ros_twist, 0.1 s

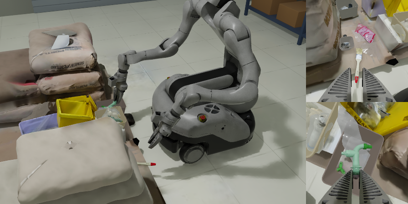R 523 -308 85, 22 -4 -97, 36 -92 12, 18. L 466 240 133, 51 -14 -85, -27 -96 0, 32. Camera 910 1481 1320, -29 -77 -56, -94 35 0

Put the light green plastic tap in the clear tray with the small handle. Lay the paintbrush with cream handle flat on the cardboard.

right_twist: {linear: {x: -0.006, y: 0.010, z: -0.020}, angular: {x: 0.04, y: 0.09, z: -0.05}}
right_gripper: {position: 0.000}
left_twist: {linear: {x: 0.000, y: 0.000, z: 0.000}, angular: {x: 0.00, y: 0.00, z: 0.00}}
left_gripper: {position: 0.034}
